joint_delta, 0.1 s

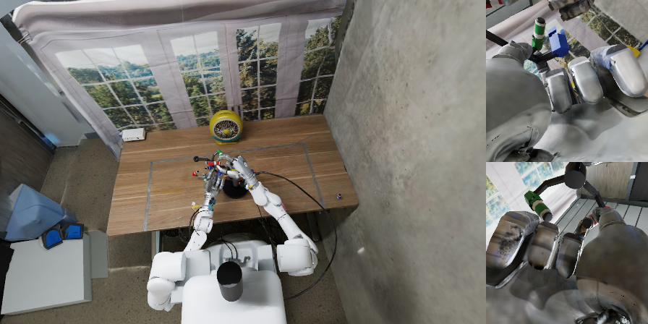R joints -49 -24 -27 -97 -26 39 -23, 488 53 381, 22 98 2, -71 17 -68, 13, tips -33 -154 235, -33 -176 236, -11 -149 138, 8 -150 135, 27 -154 126. L joints 74 19 24 -118 -74 -15 2, 509 76 317, 40 -35 84, 76 -38 -52, 3, tips -47 161 227, -48 173 229, -27 152 133, -6 155 129, 17 164 122. Camera -182 -35 1406, 55 -3 -84, -7 -100 -1

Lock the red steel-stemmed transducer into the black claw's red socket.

R500500500500500500500487r500500500 L500500500500500500500497t500499500i500500500r500500500
